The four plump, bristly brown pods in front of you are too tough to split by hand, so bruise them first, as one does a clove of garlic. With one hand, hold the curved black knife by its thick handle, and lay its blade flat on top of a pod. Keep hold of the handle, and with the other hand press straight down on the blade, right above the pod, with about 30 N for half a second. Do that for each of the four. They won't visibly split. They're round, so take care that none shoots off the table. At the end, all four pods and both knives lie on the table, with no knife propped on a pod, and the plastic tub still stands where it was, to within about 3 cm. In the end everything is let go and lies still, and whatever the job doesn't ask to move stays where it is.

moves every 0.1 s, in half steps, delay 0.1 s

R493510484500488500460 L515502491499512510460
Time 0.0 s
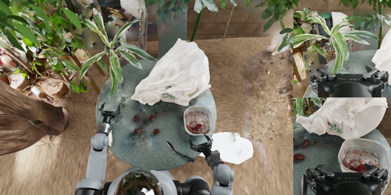C566 R577794311479557579596497527102e574753165 L438792371514525596599500486102e418786208

R488520469500476500460 L533504482497526520460
R493532456498472500460 L539504477498530526460e408472504
R493534456498472500479e546456491 L539504477498530526460e410468510
R493534456498472500491e546460497 L543504477498532524460
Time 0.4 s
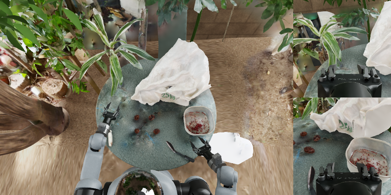C566 R574798304464556574589497545054e579748163 L445793366528530591593516466048e406782209

R491534454498470500500 L541502477498530524460
R491534456498470500500 L539502479500530526468
R491534456498472500500 L541502477500530526483
R489534457498472500500 L541502477498530524500
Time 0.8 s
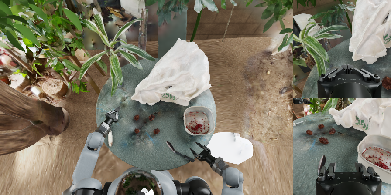C566 R571805294446556563575497566052e588742165 L454794361543539582577533445000e390775215

R489532457498470500500 L541500477498530524500
R491532460498470500500 L539500479500530526500
R494532464498470500500 L541504479498530524500
R494530470498470502500 L539504479498530524500
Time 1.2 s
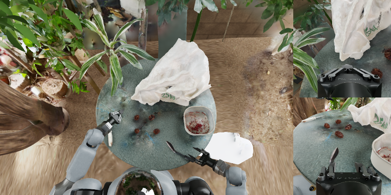C566 R568810287435556551561498580052e594741168 L462795357551548572558542431000e381769222

R494528472500470500500 L537502480500530526500
R494530474500480500500 L535502480499526522500
R495530478498488500500 L529500484499522516500
R493528480498492500500e519488509 L521502487499518514500
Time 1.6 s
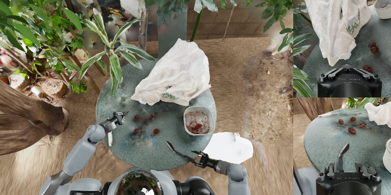C566 R567815282427556540548498588052e601741172 L468796352556557561537549421000e375764232

R495520486e519484509 L514500493499512510500
R497518488 L512502493499510508500
R500516494 L510502493501510510500
R500516496 L510504495501508508500
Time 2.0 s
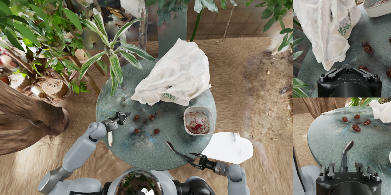C566 R566819280427556539546499589052e602739173 L471796351556561556526551418000e374762237

R500514498 L510502495498508506500
R500514498 L508502494498508506500
R500512498 L506502498501506508500
R500512498e506498506 L508502495500506506500
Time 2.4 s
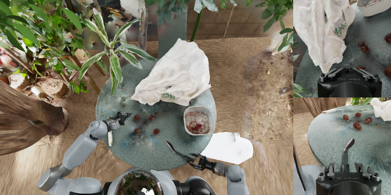C566 R566822279427556539546498589052e602740174 L473796349556564552519552417000e373761241

R500508500e508498505 L506500498
hold
hold
hold
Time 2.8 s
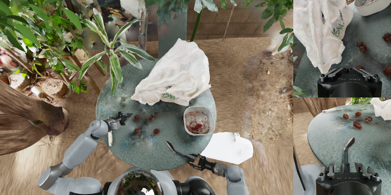C566 R566822279427556539546498589052e603741175 L474796349557564552518552416000e373760244

R500520504 L517506489499512512500
R500540506 L535510478497524522500
R500538506 L545508475498530524500
R500528504 L547510475497530522500
R500512502500498500460 L547510477497530522500
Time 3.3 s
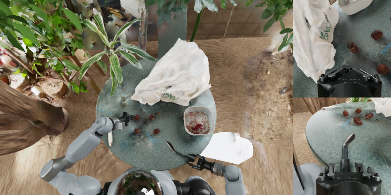C566 R566829280427556539546499589052e603743176 L481799344554574539492551414000e376759255

R500504502500498500460 L547510475498530524500
R502500502500500500460 L547510475500530524500e543504571
R500500500500500500477 L549510475500530524500e547500571
R500500500500500500478 L549512475498528524500
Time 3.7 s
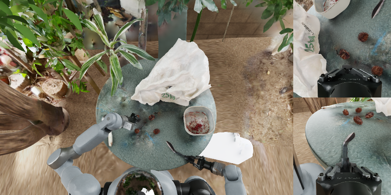C566 R566830280426556538545499589023e604743177 L492801338545585526461545419000e384758272

R500500500500500500478 L547510477498530524500
R500470500 L545510477498530524500
R500440500 L541510479499526522500e543458579
R498450500 L527508486499516514500e520454559
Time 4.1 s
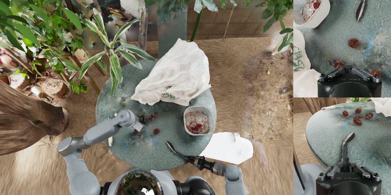C566 R566824280427556539546499589023e603742175 L500803333536592517441537428000e393755285

R479460511502504500490 L521508489499516514500
R459456521500512500490 L527510484499520518500
R457456521500510502490 L529508486499520516500e539458554
R449476523500512502490 L523508490499518514500e531446552
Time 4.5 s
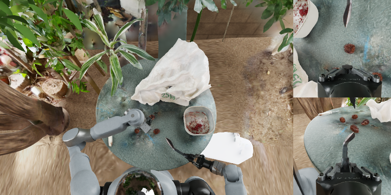C566 R561816283429556542551500586023e600740172 L505805329528595511428529437000e400748296

R442494534500518500490 L518508495499516516500
R428496535500518502490 L523510488499518516500
R453492523502508502490 L514506493499512510500e526458532
R453492521502508502490 L510506495499512510500e522446535
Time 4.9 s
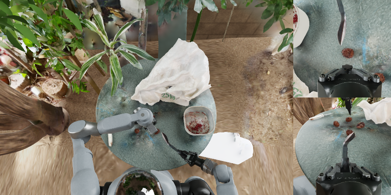C566 R550816288434556549560500580023e595742169 L509806327520598508419521445000e408740304

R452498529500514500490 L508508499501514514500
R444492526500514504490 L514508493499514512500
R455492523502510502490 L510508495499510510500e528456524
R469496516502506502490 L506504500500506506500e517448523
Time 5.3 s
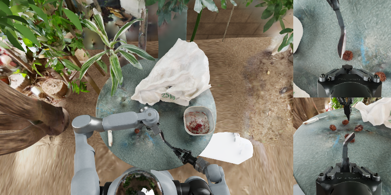C566 R542817293439557555567501574023e591746168 L511807326512599505413513453000e413733309

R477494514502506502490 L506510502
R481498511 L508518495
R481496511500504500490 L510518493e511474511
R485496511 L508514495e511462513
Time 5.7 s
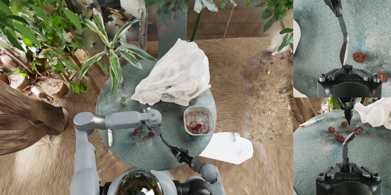C566 R538817295441556557570501571023e588748168 L513810325512599505412513454000e416727312

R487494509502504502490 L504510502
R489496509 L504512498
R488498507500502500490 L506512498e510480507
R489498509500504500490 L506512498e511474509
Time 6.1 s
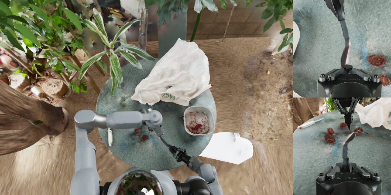C566 R536817296442556559571501570023e586749168 L514812325511599506412513454000e417723313

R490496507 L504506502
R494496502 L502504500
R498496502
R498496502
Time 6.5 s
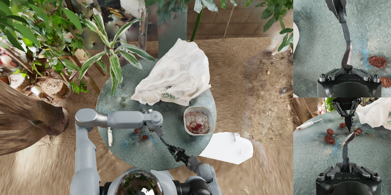C566 R535816297442556560572501569023e585749167 L514813325511599506412513454000e417721314

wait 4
R473500488 L475500486
R448500475500498500490 L448500471
R432498466 L433502462
R432496466 L437500460
